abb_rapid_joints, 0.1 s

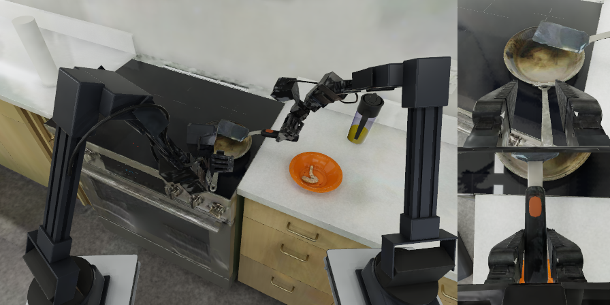R joints 6 35 3 40 43 -89, 487 -164 136, 17 46 -87, 91 -41 -3, 26. L joints -47 30 40 -48 -51 19, 401 51 164, 89 -11 -44, -12 -99 0, 45. Camera -199 24 795, 68 -3 -73, -3 -100 1
T_ROB_R: MoveAbsJ [5.7,34.9,3.4,39.6,43.3,-89.1], vmax, fine, tool0;
T_ROB_R: g_MoveTo 26.4;
T_ROB_L: MoveAbsJ [-47.3,29.8,39.7,-47.7,-50.9,18.6], vmax, fine, tool0;
T_ROB_L: g_MoveTo 45.5;

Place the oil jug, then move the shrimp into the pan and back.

T_ROB_R: MoveAbsJ [8.4,37.4,-1.2,41.6,43.0,-88.2], vmax, fine, tool0;
T_ROB_R: g_MoveTo 0.0;
T_ROB_L: g_MoveTo 46.0;
